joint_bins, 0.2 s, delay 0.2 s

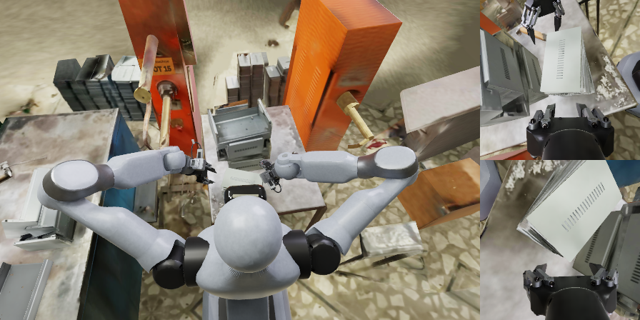R joints -119 -41 76 124 23 -34 -34, 452 -129 94, 44 19 -88, 76 45 48, 88. L joints 93 48 -49 -120 -59 5 26, 422 111 149, 21 -44 -87, -93 19 -33, 44. Camera -183 21 1167, 56 -3 -83, -7 -100 -1

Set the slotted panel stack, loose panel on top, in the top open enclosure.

128 123 128 129 126 128 127 251 135 127 130 124 135 126 114 123
